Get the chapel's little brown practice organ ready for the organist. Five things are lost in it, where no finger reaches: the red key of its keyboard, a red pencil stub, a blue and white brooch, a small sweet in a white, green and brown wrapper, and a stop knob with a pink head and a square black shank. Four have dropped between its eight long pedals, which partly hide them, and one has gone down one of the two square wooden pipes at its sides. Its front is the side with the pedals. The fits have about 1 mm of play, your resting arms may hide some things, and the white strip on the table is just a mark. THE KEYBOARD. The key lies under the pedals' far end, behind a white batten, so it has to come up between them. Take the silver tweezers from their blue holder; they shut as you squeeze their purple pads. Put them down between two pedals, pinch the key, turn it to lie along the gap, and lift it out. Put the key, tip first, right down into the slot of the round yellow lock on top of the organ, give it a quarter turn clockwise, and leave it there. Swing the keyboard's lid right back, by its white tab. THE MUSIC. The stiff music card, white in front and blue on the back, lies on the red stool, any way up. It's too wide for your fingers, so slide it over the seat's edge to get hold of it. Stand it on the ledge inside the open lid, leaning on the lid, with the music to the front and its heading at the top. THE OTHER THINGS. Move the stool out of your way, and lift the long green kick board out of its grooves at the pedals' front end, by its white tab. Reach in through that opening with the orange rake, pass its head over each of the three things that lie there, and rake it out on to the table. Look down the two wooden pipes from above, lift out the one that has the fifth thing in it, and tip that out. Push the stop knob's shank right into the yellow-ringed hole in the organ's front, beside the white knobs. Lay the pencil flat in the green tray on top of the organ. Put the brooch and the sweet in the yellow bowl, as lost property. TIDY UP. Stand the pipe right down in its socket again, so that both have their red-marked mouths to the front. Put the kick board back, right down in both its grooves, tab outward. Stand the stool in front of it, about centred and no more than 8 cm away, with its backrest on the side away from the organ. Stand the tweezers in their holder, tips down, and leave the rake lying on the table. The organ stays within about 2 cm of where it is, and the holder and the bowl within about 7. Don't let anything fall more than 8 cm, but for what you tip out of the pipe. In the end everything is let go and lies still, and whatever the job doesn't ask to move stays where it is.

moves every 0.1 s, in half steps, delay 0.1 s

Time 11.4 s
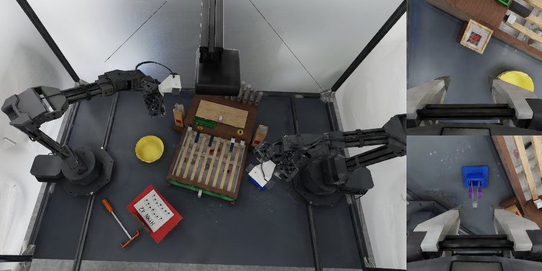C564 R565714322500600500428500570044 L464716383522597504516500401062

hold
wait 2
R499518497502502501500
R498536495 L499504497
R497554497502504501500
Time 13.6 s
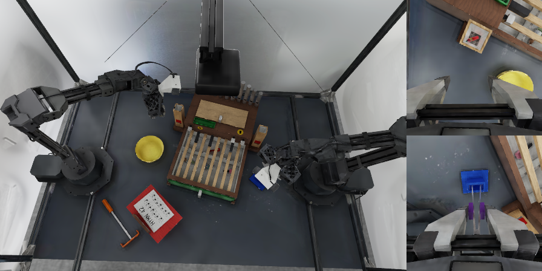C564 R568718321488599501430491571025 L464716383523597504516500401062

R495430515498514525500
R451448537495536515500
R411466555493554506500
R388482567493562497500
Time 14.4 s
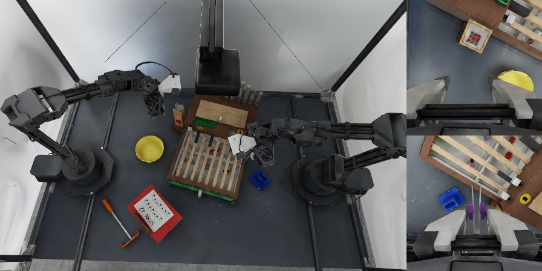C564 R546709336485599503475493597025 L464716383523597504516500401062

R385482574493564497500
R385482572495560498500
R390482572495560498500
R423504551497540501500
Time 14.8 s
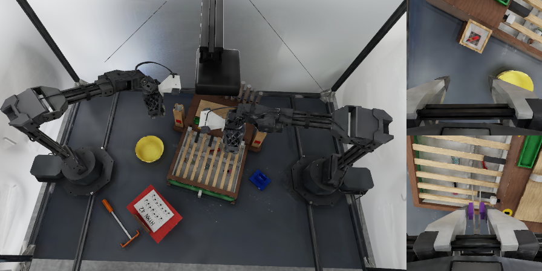C564 R527709347492600502514499599025 L464716383523597504516500401062

R456524531501522503500
R478512516502508505500
R486492511501504507500
R492480508501502507500
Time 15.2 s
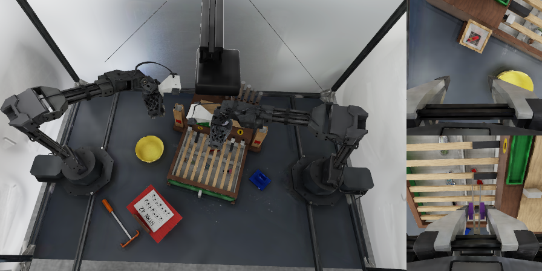C564 R521715352495600502527500596025 L464716383523597504516500401062

R492478509503502508500
R492478509503502508500
R492478509503502508500
R492478508501502507500
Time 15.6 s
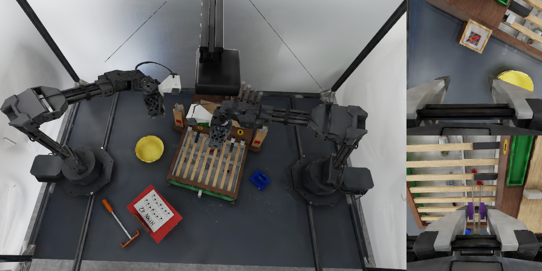C564 R520715352495600502527500596025 L464716383523597504516500401062

R498482505
R497484503
R497490501
R498494499
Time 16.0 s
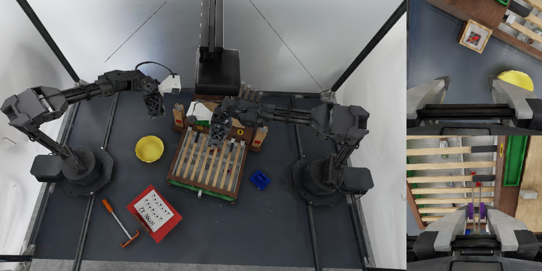C564 R520713353493600502527500596025 L464716383523597504516500401062

hold
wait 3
R498510499501500498500
R496522500500498496500
R496544500500496491500
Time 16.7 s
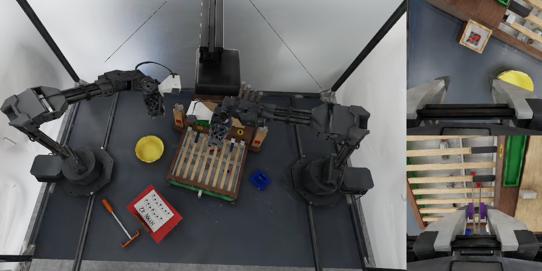C564 R519712353492600502528500596025 L464716383523597504516500401062

R493560501498496490500
R496552500498496490500
R498544499500482491500
R498542499500468491500
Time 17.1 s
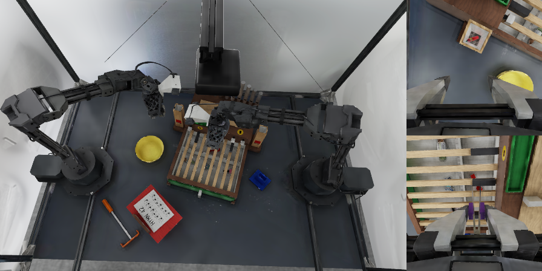C564 R518718353495600502526500597025 L464716383523597504516500401062

R498542499500460491500
R498542499501458494500
R498538499501462494500
R501538498499468493500
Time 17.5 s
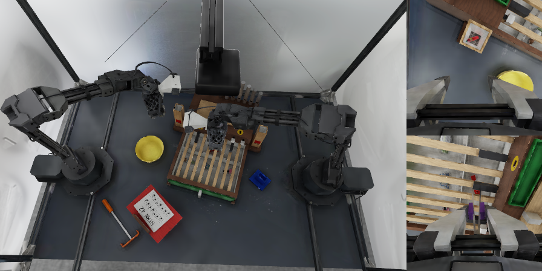C564 R517722354497600501504499600025 L464716383523597504516500401062

R504536495500474491500
R502534495499484493500
R502532495499492493500
R502534495499494493500
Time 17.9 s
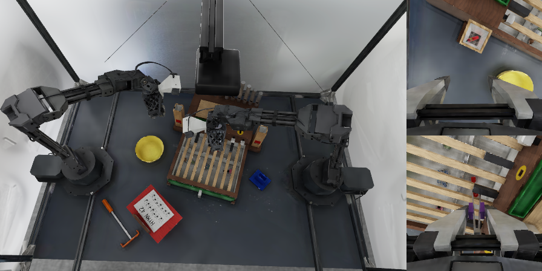C564 R517725354498600501492498600025 L464716383523597504516500401062

R502530495499496493500
R502522495498496495500
R502518495
R502516495
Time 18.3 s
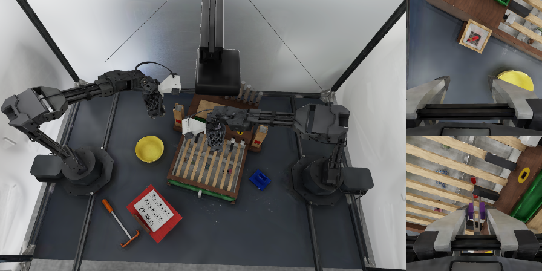C564 R517727354499600501491499600025 L464716383523597504516500401062

R502516495
R502516495
R502512495
R500508496
R500504496
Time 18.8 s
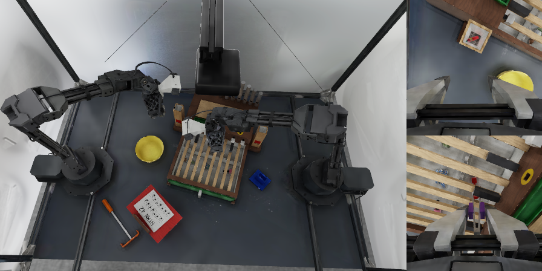C564 R517729354501600501490500599025 L464716383523597504516500401062

R502502496
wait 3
R503502499
R503504499
R503504499500500500487
R503502499500500500487
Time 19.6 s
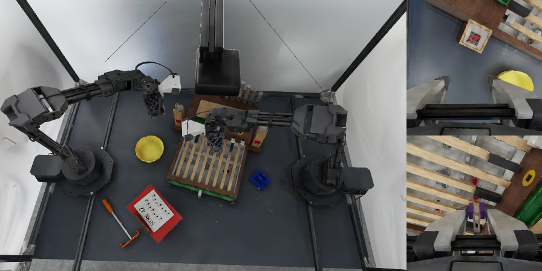C564 R517729354500600501489500599023 L464716383523597504516500401062

R502504501500500500492
R502504501500500500492
R503504499501500498492
R503494499500492500490
R503488497500484500490
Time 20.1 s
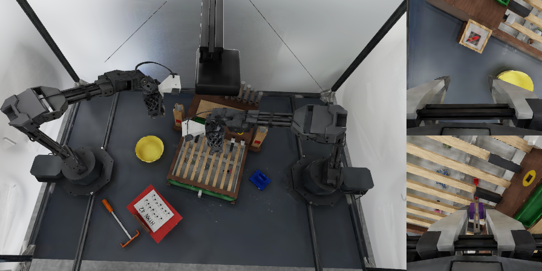C564 R517729354500600501488499599020 L464716383523597504516500401062

R503486497500472500490
R503484499500464500490
R502484501501460503490
R499482502501458503490
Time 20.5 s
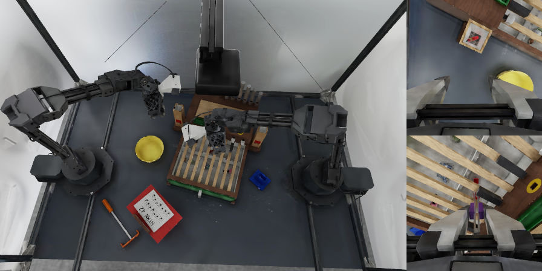C564 R517729353501600500473500596020 L464716383523597504516500401062

R499480502503458503490
R499478502503458503490
R498476504502458505490
R498476504500458504490
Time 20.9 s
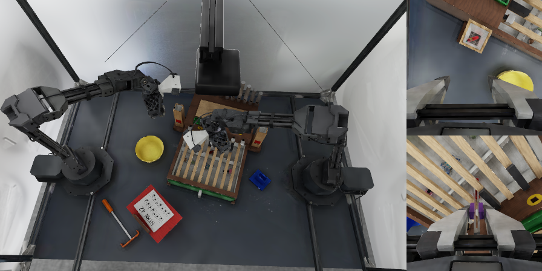C564 R517729353501600501445500583020 L464716383523597504516500401062

R500480504501460503490
R498480504501460503490
R500480504503460503490
R498478504502460505490
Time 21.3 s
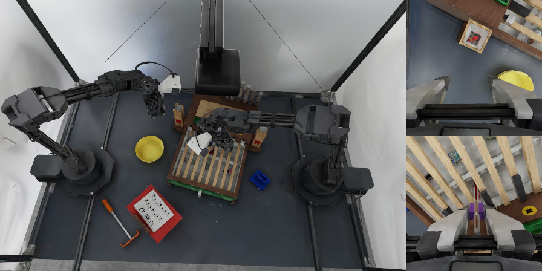C564 R517728353500600501424499565020 L464716383523597504516500401062

R500478504502460505490
R498480504501458503490
R498480504501460503490
R498480504500460504490
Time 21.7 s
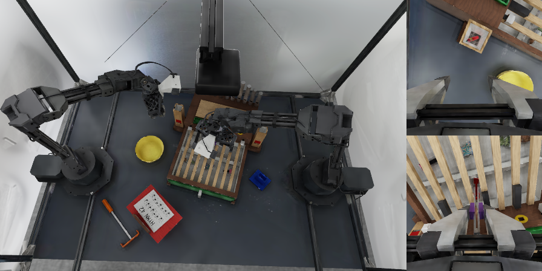C564 R518727353499600501409499542020 L464716383523597504516500401062

R499470502502474505490
R501462503503486508490
R501468503502496505490
R501476503
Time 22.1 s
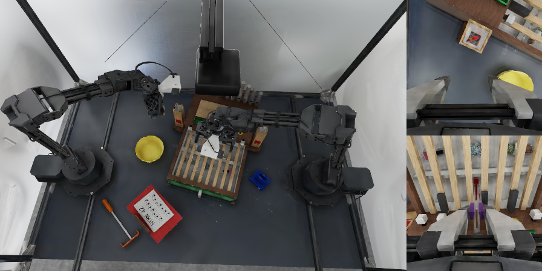C564 R518724353497600502404497527020 L464716383523597504516500401062

R500484504
R498484504
R498484504
R498488504
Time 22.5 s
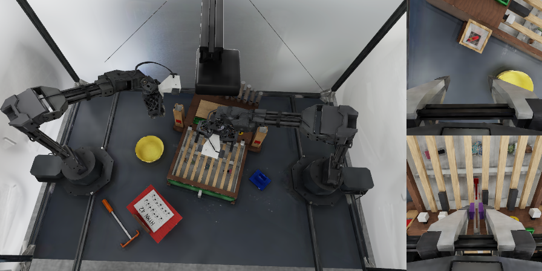C564 R518723352497600502404497527020 L464716383523597504516500401062

R498490504
R498494504
R498496504
R498498504
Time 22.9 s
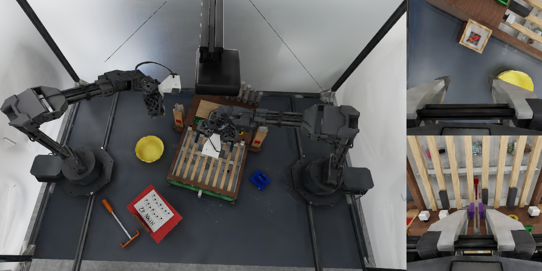C564 R518722353496600502404496527020 L464716383523597504516500401062

R498498504
R498498504
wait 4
R500494500499500502490
R502488501
R503480499500500504490 L500494474512500503500
R503476499 L502490446524502506500
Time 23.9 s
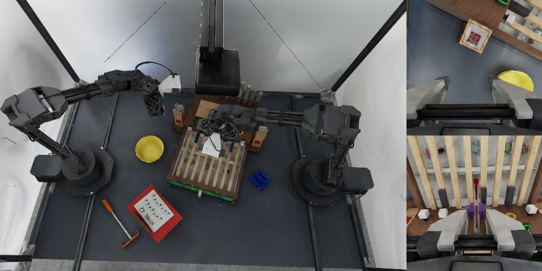C564 R518720353495600502404495527020 L464716383522597505516501401062

R503468497502500505490 L509480406539508511492
R506466496502500505490 L509474384551512514492
R508454497502500510490 L512470374559514515490
R510450498502500510490 L511470376561514516494
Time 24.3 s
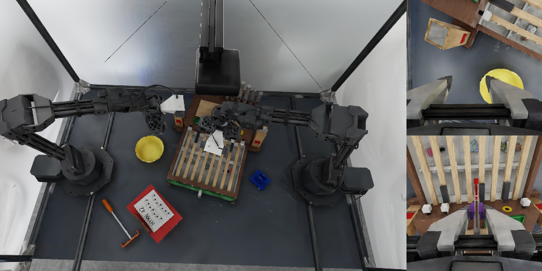C564 R518714353491600503404491527020 L466713366515595526514524404054

R508446497493516506490 L526470385563514517491
R506446496484532502490 L541468391563512517494
R499448497476550496490 L575468415564510517492
R494448499470562493490 L600468430563510515494
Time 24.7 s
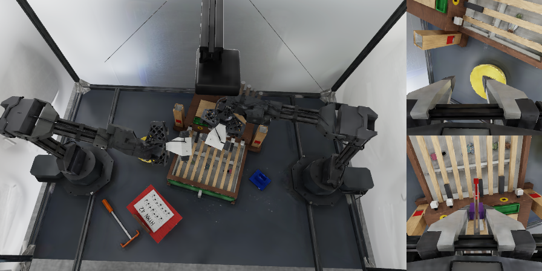C564 R519704352488599500408489538020 L471709344509581557502557418043

R492456499465566491490 L619472454564508513492
R490466498461566489490 L627472469562506512494
R489466500461566489490 L631472479561506511492
R488466497461566489490 L634470484559506510494
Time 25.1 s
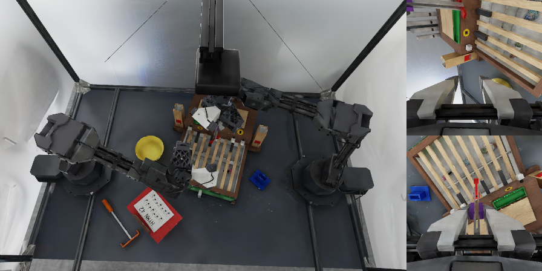C564 R518694353488598485432503573020 L491706335506556583489583445033

R488470497465558491490 L599482508544504504500
R488476497469550491490 L562492532529502499500
R491490496481528494490 L532490532514500497500
R493502497490512498490 L517484527508498497500
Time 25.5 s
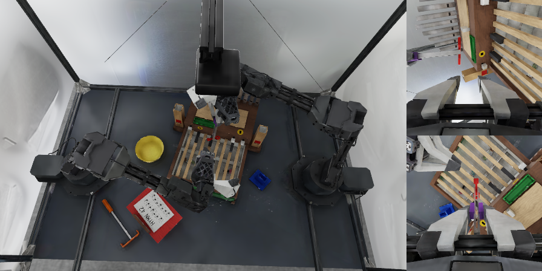C564 R517687354485595472461521590020 L507706335507536593482592465029

R493510497495502498490 L508482517504498495500
R495512498 L504482511504500495500
R495512498 L504484511502498495500
R495512498 L505484509502498495500
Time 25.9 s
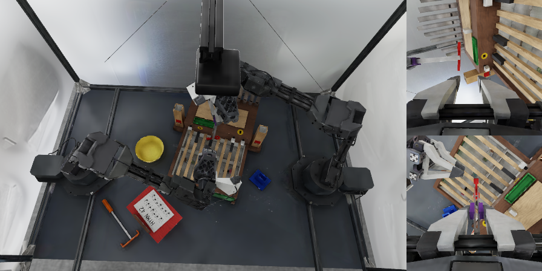C564 R517686354484594470463523590020 L508706336506535593481592467029

R496508498 L503486508
R498504499 L501490507
L500492504
L499494502
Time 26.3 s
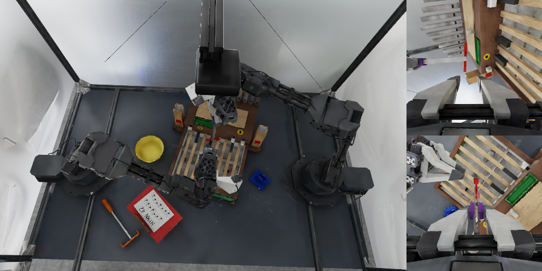C564 R517688353485594469463524590020 L508705337506534594483593468029

L500496500
hold
L500496500
hold
L500500515501502503500
L502498529504504506500
L503502538505506509500
L499504541503506508500
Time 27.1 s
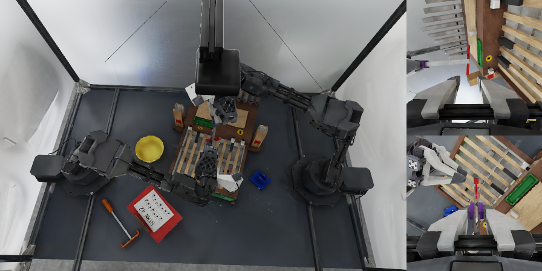C564 R516688353485594469464524590020 L509705339507533594483593468029

L498506534502504505500
L498506525502502505500
L498506514
L497506507
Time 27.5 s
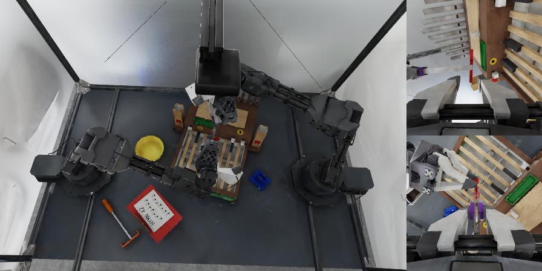C564 R516688353485594469464524590020 L510705345508532594481593470029

L495506502
L496506500
L496506500500502504471
L496506500500502504471
